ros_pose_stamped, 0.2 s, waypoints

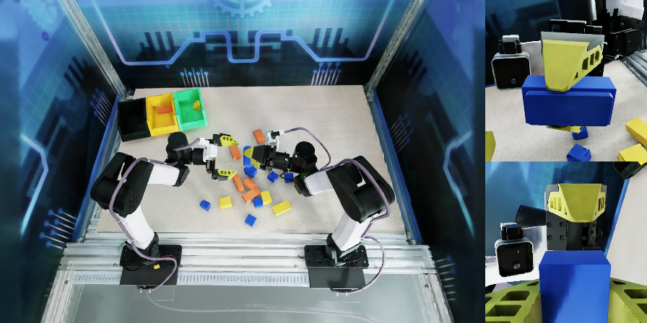R 286 -19 196, 20 98 4, 24 -1 -97, 31. L 281 26 190, -3 -100 -1, -98 3 -21, 92. Camera -159 -27 943, 49 3 -87, 1 -100 -3
right_pose: {position: {x: 0.2862, y: -0.0187, z: 0.1964}, orientation: {x: -0.693, y: -0.013, z: -0.158, w: 0.704}}
right_gripper: {position: 0.0310}
left_pose: {position: {x: 0.2811, y: 0.0255, z: 0.1895}, orientation: {x: 0.440, y: -0.560, z: 0.538, w: 0.451}}
left_gripper: {position: 0.0922}

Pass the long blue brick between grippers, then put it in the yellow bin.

right_pose: {position: {x: 0.2870, y: -0.0194, z: 0.2007}, orientation: {x: -0.690, y: -0.013, z: -0.163, w: 0.705}}
right_gripper: {position: 0.0137}
left_pose: {position: {x: 0.2932, y: -0.0081, z: 0.1956}, orientation: {x: 0.437, y: -0.552, z: 0.559, w: 0.438}}
left_gripper: {position: 0.0930}
